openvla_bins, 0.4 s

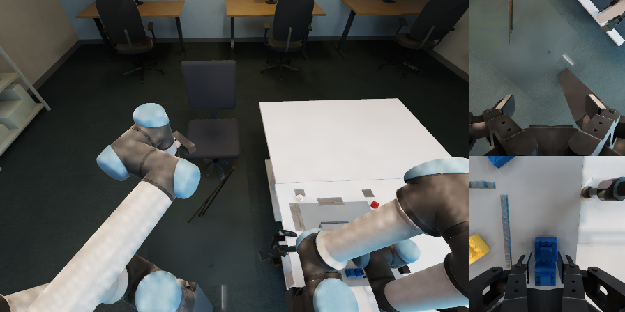R 553 488 913, -2 65 76, 4 76 -65, 30. L -203 87 742, 1 65 76, 72 52 -46, 85. Camera 1067, 0 -64 -76

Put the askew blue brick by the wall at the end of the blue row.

136 119 124 124 112 128 91 128 128 128 128 128 128 255
